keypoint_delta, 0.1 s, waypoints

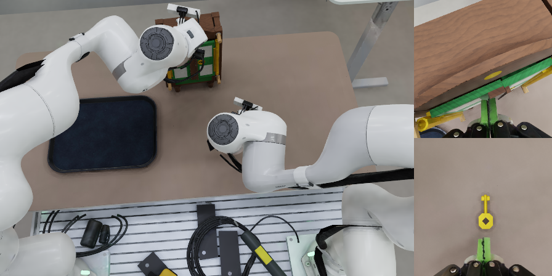R 79 1076 494, 16 93 32, 90 -1 -43, 1. L -72 922 713, 11 82 56, 98 0 -20, 0. Camera 1156, -1 90 43, 100 1 0

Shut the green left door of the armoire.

R502506502464500517536500483 L500500485504500499496500501
